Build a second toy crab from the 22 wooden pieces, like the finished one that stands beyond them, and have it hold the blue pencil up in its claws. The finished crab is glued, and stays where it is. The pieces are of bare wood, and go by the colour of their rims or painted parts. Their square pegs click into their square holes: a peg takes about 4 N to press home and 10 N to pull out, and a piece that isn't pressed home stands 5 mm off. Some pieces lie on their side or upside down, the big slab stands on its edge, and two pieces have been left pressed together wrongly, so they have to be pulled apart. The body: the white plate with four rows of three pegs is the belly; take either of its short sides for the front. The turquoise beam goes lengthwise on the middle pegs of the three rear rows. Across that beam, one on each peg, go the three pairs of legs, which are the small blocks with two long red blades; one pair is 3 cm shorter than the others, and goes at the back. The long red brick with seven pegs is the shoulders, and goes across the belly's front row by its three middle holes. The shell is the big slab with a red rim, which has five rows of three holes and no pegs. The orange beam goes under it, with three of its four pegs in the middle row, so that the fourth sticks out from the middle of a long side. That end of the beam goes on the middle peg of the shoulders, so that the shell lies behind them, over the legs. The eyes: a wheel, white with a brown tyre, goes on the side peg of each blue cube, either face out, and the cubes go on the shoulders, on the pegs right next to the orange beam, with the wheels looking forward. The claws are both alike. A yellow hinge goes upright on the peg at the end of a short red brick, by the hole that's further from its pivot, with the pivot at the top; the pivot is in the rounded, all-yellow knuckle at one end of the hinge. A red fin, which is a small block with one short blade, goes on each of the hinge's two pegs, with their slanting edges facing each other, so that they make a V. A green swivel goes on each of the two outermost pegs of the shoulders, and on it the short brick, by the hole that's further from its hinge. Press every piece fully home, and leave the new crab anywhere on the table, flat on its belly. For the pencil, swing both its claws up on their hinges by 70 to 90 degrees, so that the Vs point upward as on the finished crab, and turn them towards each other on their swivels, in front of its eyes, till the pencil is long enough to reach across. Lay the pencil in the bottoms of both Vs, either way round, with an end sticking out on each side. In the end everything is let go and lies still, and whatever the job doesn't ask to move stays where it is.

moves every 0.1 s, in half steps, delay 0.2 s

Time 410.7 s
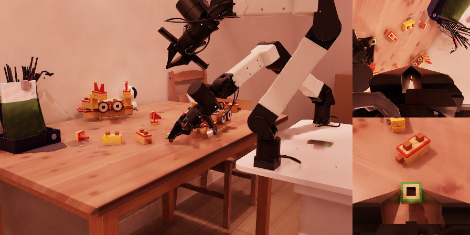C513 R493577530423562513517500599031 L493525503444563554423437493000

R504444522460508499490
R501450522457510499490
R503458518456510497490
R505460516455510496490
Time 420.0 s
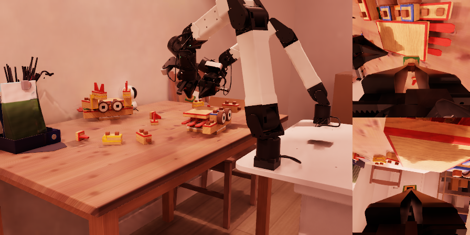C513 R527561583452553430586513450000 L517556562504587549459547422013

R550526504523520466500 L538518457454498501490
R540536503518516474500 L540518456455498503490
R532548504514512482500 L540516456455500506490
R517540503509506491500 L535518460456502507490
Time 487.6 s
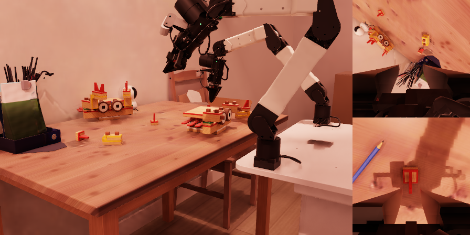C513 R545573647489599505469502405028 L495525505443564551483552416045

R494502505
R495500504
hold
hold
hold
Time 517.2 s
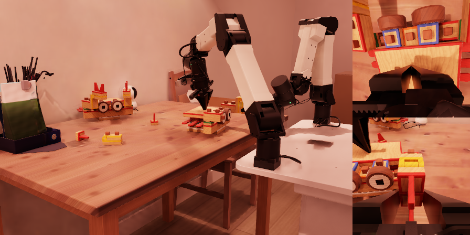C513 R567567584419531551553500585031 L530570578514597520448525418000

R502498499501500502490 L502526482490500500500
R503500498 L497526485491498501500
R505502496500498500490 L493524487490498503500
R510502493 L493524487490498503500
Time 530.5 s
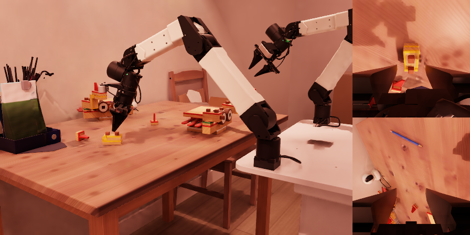C513 R589538637439571535543567439046 L450579530465594498504499400053

L483538500
L486522501
L490514500
L494506502
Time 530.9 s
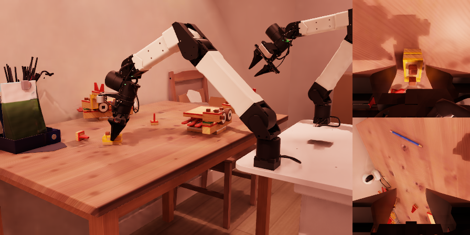C513 R589538637439571536543567439046 L448587530466594497505499400053

L496502501
L497500500501502502465
L497500500501502502465
L497500500501502502479
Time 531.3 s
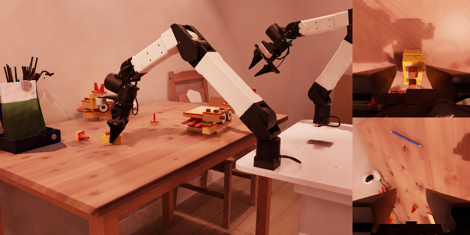C513 R589538637439571536543567439046 L447588530465594497505499400047

L498498501501500502489
L498498501501500502489
L500498500500500500489
L502472499
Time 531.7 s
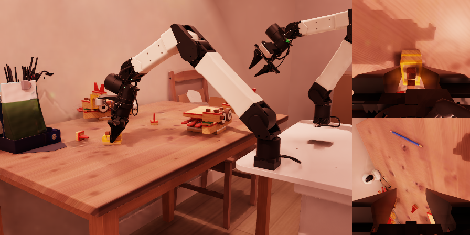C513 R589538637439571536543567439046 L447589530465594498504499400031

L504444499
L533450491
L562472483500504500490
L563492481
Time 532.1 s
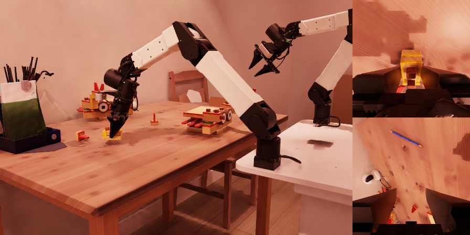C513 R589538637439571536543567439046 L448583530465594498504499400031

L561496488501504502490
L563496489501504502490
L562496487
L562498487501504502490
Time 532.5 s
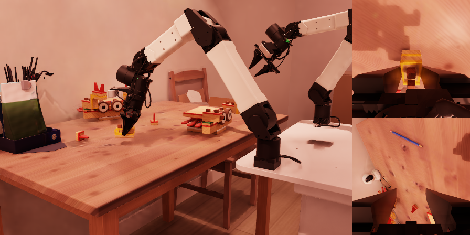C513 R589538637439571536543567439046 L461581525466594498502498400031

L565498485
L561498485502502503490
L563498484502502503490
L564498483500504503490
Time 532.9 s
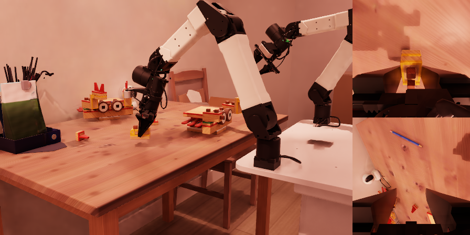C513 R589538637439571536543567439046 L476581521466594499498499400031

L563496484
L558498485
L551498485501500502490
L543498488
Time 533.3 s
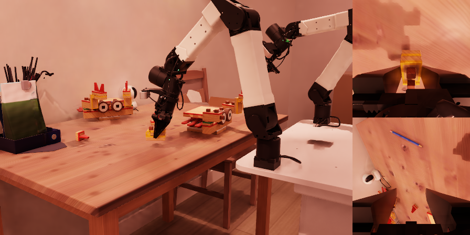C513 R589538637439571536543567439046 L487582518466594500496499400031

L534496493501502502490
L523496494
L516502495
L515506497
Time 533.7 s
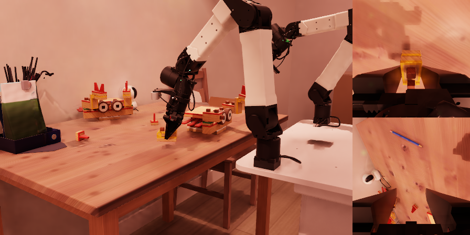C513 R589538637439571536543567439046 L496582515466594501494499400031

L515506497
L512504496
L510504497
L510506497
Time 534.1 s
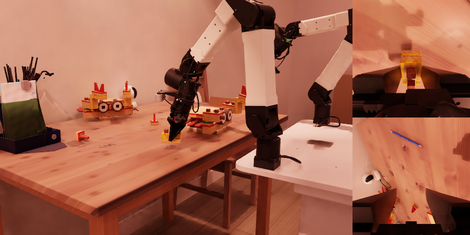C513 R589538637439571536543567439046 L499583515466594501494499400031

L509504496
L505500496
hold
hold
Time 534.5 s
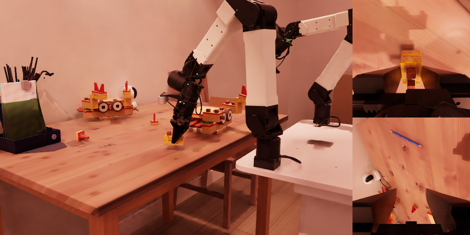C513 R589538637439571536543567439046 L501585514466594501494499400031

hold
hold
hold
hold
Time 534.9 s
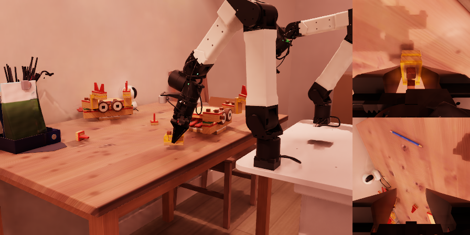C513 R589538637439571536543567439046 L501584514465594501494499400031

L504514499
L507530500
L503528500
L498518501
L497506502501500502515
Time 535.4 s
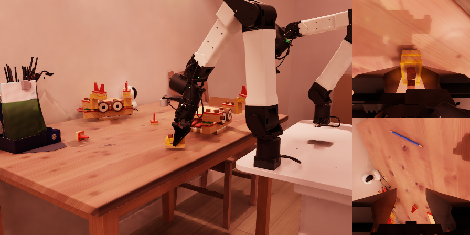C513 R589538637439571536543567439046 L502587514465594501494499400031

L498504501500500500516
L498502501500500500511
hold
hold
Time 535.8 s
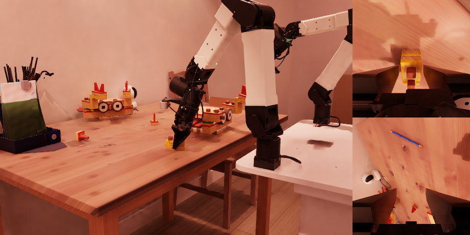C513 R589538637439571536543567439046 L501589514465594501494499400045

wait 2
L510472500
L522442499
L490442507504504505500
L457462512507506510500
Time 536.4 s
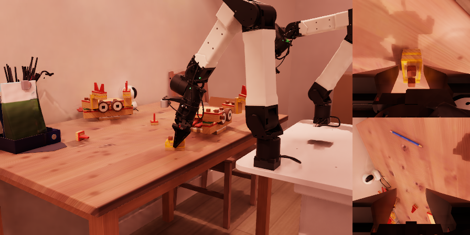C513 R589538637439571536543567439046 L502586514464593502494500400045

L458480510506508508500
L451492518507510510500
L439500522507510513500
L427500528510512517500
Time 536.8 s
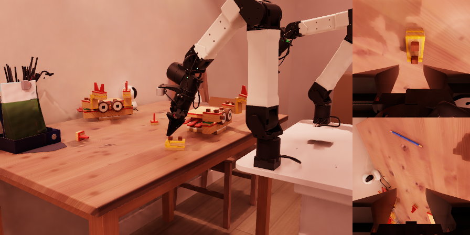C513 R589538637439571536543567439046 L495579517459591507491503400045

L425498530510512517508
L425500530510512517508
L425500530510512517500
L425500530508512519500
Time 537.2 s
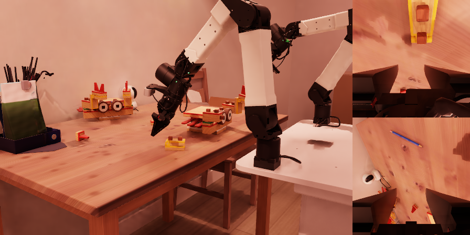C513 R589538637439571536543567439046 L481580521450585513486507401053

L423498531508510521500
L425498530508510521500
L425496530506510523500
L424496528505510521500
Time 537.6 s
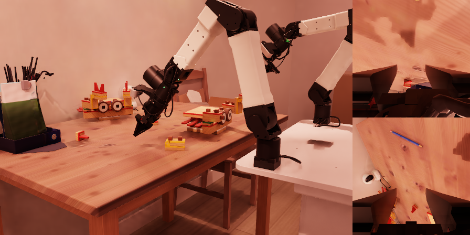C513 R589538637439571536543567439046 L468581525442579519481509402053

L424498528504510522500
L424498528504510522500
L425498530502510523500
L427498528502508523500
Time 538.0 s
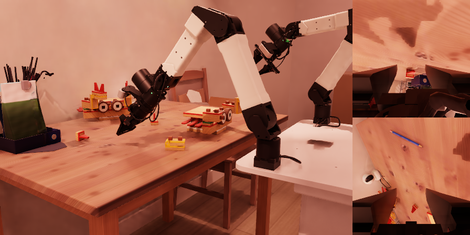C513 R589538637439571536543567439046 L451581530432569524475508404053

L428498527502508523500
L435498522501506522500
L444498518501506519500
L455498516500504517500
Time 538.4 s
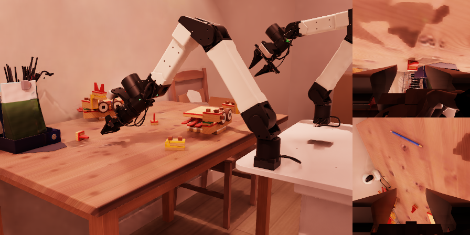C513 R589538637439571536543567439046 L437582534424559527471506405053

L473500510500504510500
L479500508500504507500
L477502509499502506500
L477506509499502506500
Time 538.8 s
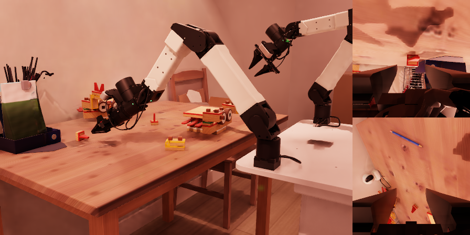C513 R589538637439571536543567439046 L431582536420553528469503405053

L481506508
L485506506499502506500
L485504506
L485506506499502506500
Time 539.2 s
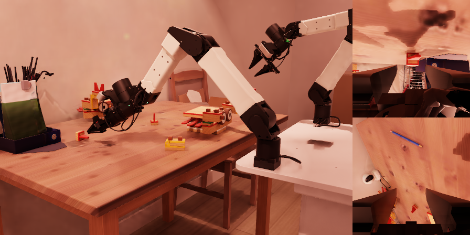C513 R589538637439571536543567439046 L427582538419551528469502405053

L485504506
L490504503
L496504501
L498504501
